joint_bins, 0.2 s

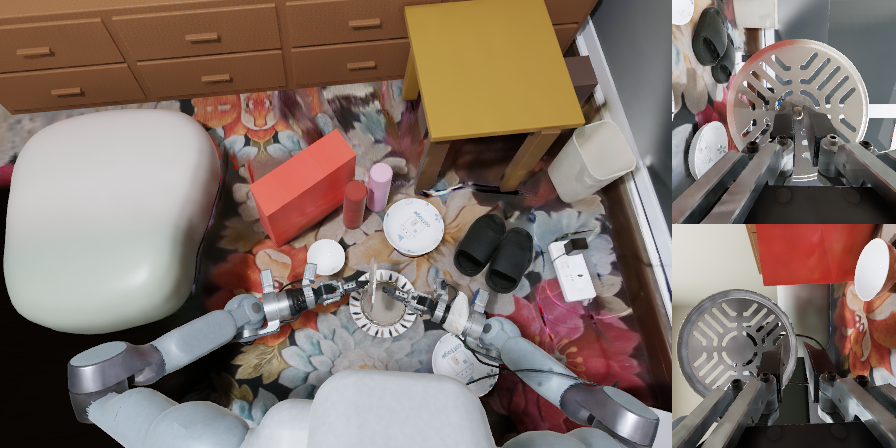R joints -44 47 -40 65 108 -24 -55, 380 -53 215, 32 95 -4, 1 -4 -100, 19. L joints 39 -41 46 -82 -118 18 43, 379 5 274, 34 -94 -3, 0 -3 100, 10. Camera 70 58 1453, 36 2 -93, 8 -100 1

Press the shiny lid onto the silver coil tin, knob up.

130 119 128 134 125 129 135 52 124 133 129 123 133 127 117 0
